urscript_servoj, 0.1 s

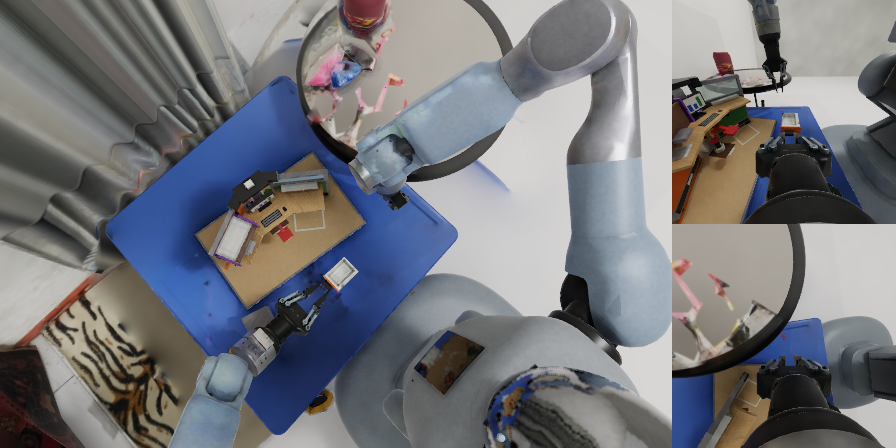R joints 50 53 -114 109 -113 46 27, 334 -201 135, -15 -3 -99, -98 16 15, 22. L joints -16 -34 97 -98 -49 -21 26, 312 38 119, -5 -87 -50, -100 5 0, 21. Camera 267 52 1304, 10 -11 -99, -73 -69 0
servoj([0.8803, 0.9191, -1.9814, 1.9042, -1.9756, 0.8051, 0.4748]) # right
rq_move(202) # right
servoj([-0.2713, -0.5972, 1.6959, -1.7158, -0.8503, -0.3694, 0.4465]) # left
rq_move(203) # left

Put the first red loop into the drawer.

servoj([0.9075, 1.0743, -2.0741, 1.9607, -1.8932, 0.8128, 0.2989]) # right
rq_move(255) # left
